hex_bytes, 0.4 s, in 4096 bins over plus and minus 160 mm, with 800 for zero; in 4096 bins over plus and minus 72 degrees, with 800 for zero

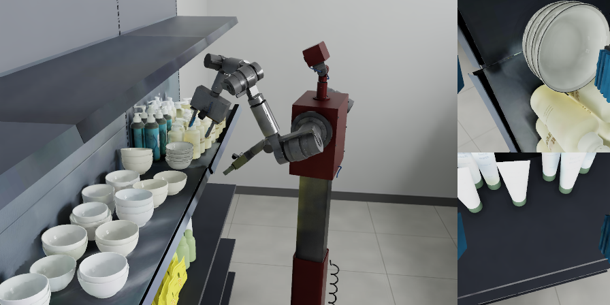R 1 999 2464, -69 67 27, 38 2 93, 74. L -119 600 1924, -38 91 18, -83 -42 36, 73. Base. Camera 791, 0 34 94, 100 0 0

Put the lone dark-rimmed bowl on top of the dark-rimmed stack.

done
